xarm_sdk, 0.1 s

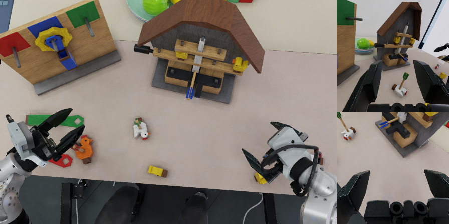R 262 -237 142, 59 54 -60, 72 -69 8, 82. L 264 153 185, 70 -71 6, -69 -67 27, 47. Camera 141 -49 820, 24 2 -97, 7 -100 0
right.set_servo_cartesian([261.5, -236.7, 142.4, 172.2, -52.8, 52.1])
right.set_gripper_position(850)
left.set_servo_cartesian([263.7, 153.0, 184.9, 78.6, -73.8, 55.9])
left.set_gripper_position(489)

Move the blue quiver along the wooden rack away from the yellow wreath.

left.set_servo_cartesian([259.0, 193.1, 189.8, 77.8, -68.7, 65.5])
left.set_gripper_position(490)
